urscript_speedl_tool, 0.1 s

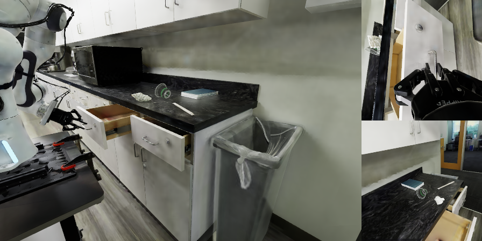R -559 367 927, 85 50 17, -40 83 -39, 26. Camera 248, 0 34 94, 100 -1 0

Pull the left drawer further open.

speedl(in_tool([-0.002, -0.003, -0.026, 0.00, 0.00, 0.00]), a=5)
rq_move(180)
